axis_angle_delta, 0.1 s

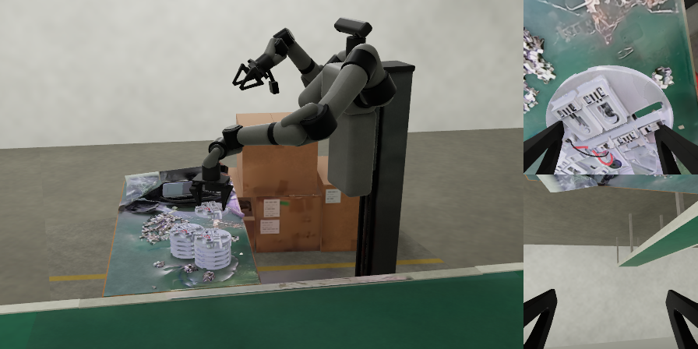R 280 -267 422, 80 -2 -60, 5 100 3, 89. L 463 6 111, 1 -1 -100, -82 57 -1, 75. Camera 920 1698 850, -32 -88 -34, -94 35 0

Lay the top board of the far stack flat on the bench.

left position: -1.3 -0.9 -0.9; rotation: 0.14 0.02 -0.99 2.4; gripper: 3.5
